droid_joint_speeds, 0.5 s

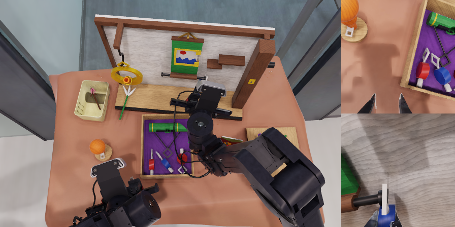R joints 35 132 58 66 41 21, 493 -96 91, 98 -11 -16, -15 -96 -26, 14. L joints -59 82 38 -24 -35 -70, 226 108 97, 61 3 -79, 26 -95 16, 21. Camera 126 -3 813, 37 0 -93, -3 -100 -1

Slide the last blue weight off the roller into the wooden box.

[-0.04, -0.01, -0.06, 0.05, -0.03, -0.10, 1.00, 0.00, 0.00, 0.00, 0.00, 0.00, 0.00, 0.76]
